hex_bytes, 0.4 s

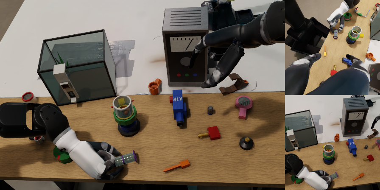R 50 452 416, -66 72 -24, -31 2 95, 53, tips -18 67 182, -20 141 190, -26 87 129, -44 91 126, -64 96 121. L -166 697 366, 70 60 39, 21 34 -92, 29, tips 10 96 158, 9 155 163, 19 114 109, 37 109 105, 54 114 103. Camera 710, -11 76 64, 99 14 0

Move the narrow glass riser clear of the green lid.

80080080080080080054A8008008008008008008008008008008008008008008008237EB79D7FF7FE80D8C080080080080080C802800800800800800800800800800
